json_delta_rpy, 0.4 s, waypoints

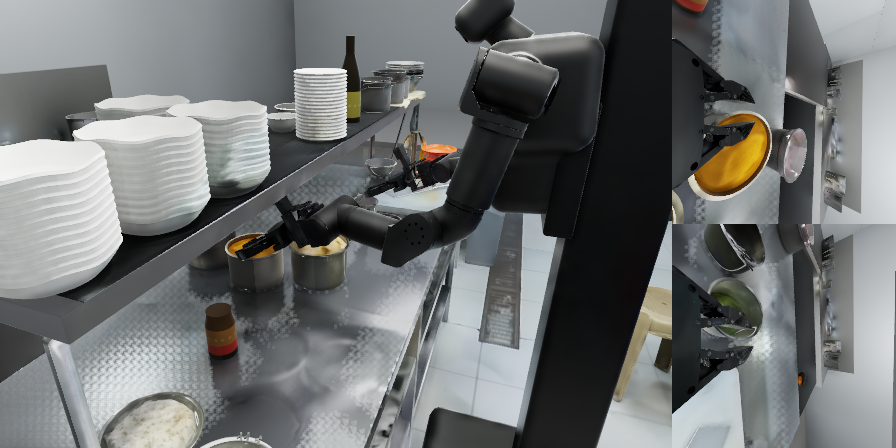R 480 -519 103, 89 -8 -46, -9 -100 0, 33. L 637 142 130, 86 5 -50, 5 -100 0, 35. Camera -6 1089 701, 33 -85 -40, -93 -36 0

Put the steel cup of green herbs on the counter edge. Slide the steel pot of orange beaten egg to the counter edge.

{"right": {"position": {"x": 15.8, "y": 0.6, "z": -19.8}, "rotation": {"roll": 0.2, "pitch": -0.2, "yaw": 0.1}, "grip": 0.31}, "left": {"position": {"x": 12.9, "y": 1.5, "z": -15.5}, "rotation": {"roll": -0.3, "pitch": -0.1, "yaw": 0.1}, "grip": 0.33}}
